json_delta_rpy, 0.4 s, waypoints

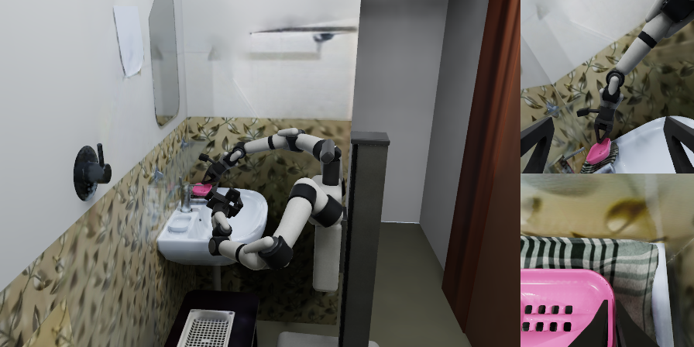R 628 -410 58, 72 8 -69, 12 -99 0, 5. L 413 -2 192, -4 -93 38, -83 -18 -53, 89. Base. Camera 31 1564 849, 15 -93 -34, -99 -16 0

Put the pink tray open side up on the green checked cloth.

{"right": {"position": {"x": 17.5, "y": -7.3, "z": -6.8}, "rotation": {"roll": -0.1, "pitch": 0.2, "yaw": 0.3}, "grip": 0.00}, "left": {"rotation": {"roll": 0.0, "pitch": -0.1, "yaw": 0.0}, "grip": 1.00}}
